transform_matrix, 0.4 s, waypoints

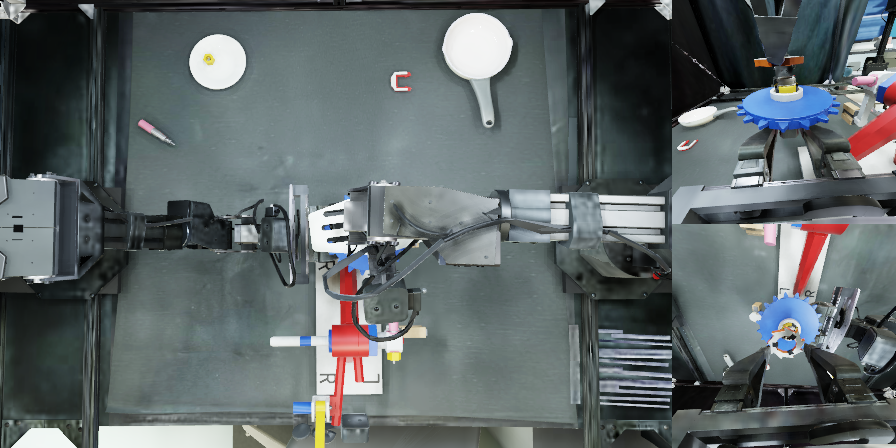R 18 -45 201, 0 -2 -100, -11 99 -2, 50. L 7 -35 105, 0 -100 0, -100 0 0, 28. Camera -21 -3 832, 6 1 -100, 0 -100 -1
right matrix: -0.994 -0.106 -0.003 0.018 -0.106 0.994 -0.022 -0.045 0.005 -0.021 -1.000 0.201; gripper: 0.050
left matrix: 0.002 -1.000 0.000 0.007 0.005 0.000 -1.000 -0.035 1.000 0.002 0.005 0.105; gripper: 0.028

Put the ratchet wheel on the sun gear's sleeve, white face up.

right matrix: -0.993 -0.117 -0.006 0.012 -0.117 0.993 -0.010 -0.039 0.007 -0.009 -1.000 0.192; gripper: 0.047
left gripper: 0.000
